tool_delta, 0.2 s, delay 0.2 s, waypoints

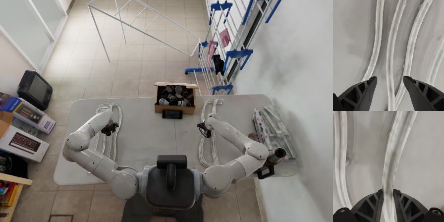R 327 1248 572, 2 97 26, -100 0 6, 14. L -399 1226 517, -16 99 -4, -95 -17 -28, 40. Camera 1333, 2 87 50, 100 -2 0

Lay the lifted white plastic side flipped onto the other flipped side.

R504500515499500499486 L504499540500500500501
